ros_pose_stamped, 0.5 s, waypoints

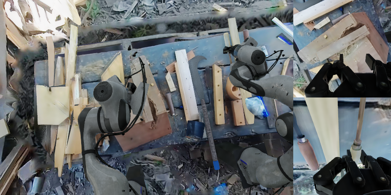R 693 -425 41, 40 -3 -92, 12 99 2, 29. L 517 207 345, -10 -22 -97, -88 48 -2, 60. Camera 450 156 1424, 6 -1 -100, -26 -97 0
right_pose: {position: {x: 0.6930, y: -0.4254, z: 0.0411}, orientation: {x: 0.061, y: 0.977, z: -0.003, w: 0.205}}
right_gripper: {position: 0.0291}
left_pose: {position: {x: 0.5165, y: 0.2067, z: 0.3454}, orientation: {x: 0.507, y: -0.853, z: 0.068, w: 0.099}}
left_gripper: {position: 0.0603}

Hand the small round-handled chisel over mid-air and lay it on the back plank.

right_pose: {position: {x: 0.6944, y: -0.4237, z: 0.0200}, orientation: {x: 0.051, y: 0.977, z: -0.010, w: 0.206}}
right_gripper: {position: 0.0002}
left_pose: {position: {x: 0.5163, y: 0.2060, z: 0.3453}, orientation: {x: 0.507, y: -0.854, z: 0.068, w: 0.099}}
left_gripper: {position: 0.0604}
